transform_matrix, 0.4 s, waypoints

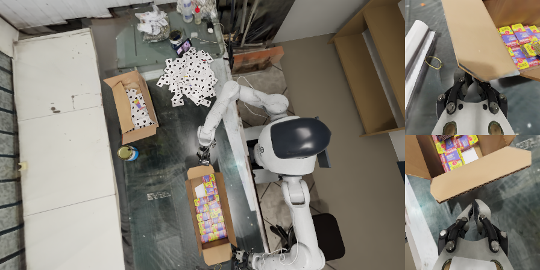R 470 17 141, 18 67 -72, 96 -27 -2, 0. L 380 612 100, 84 -16 -52, -16 -99 5, 0. Camera 475 48 1388, -2 -17 -99, -99 12 0
right matrix: 0.208 0.962 0.176 0.470 0.692 -0.272 0.669 0.017 0.691 -0.017 -0.722 0.141; gripper: 0.000
left matrix: 0.522 -0.160 0.838 0.380 -0.044 -0.986 -0.161 0.612 0.852 0.047 -0.521 0.100; gripper: 0.000

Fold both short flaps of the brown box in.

right matrix: 0.208 0.962 0.177 0.470 0.691 -0.273 0.669 0.017 0.692 -0.017 -0.721 0.141
left matrix: 0.531 -0.164 0.831 0.379 -0.049 -0.985 -0.164 0.620 0.846 0.046 -0.531 0.110
